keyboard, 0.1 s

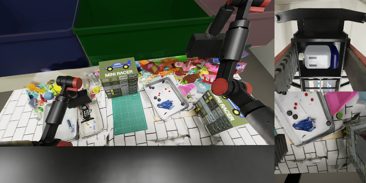R 298 443 441, 0 100 0, 100 0 1, 70. L -355 743 341, 0 100 0, 94 0 35, 40. Base. Head 0 58. Camera 792, 0 85 53, 100 0 0

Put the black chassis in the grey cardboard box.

L> f1 w3 x5
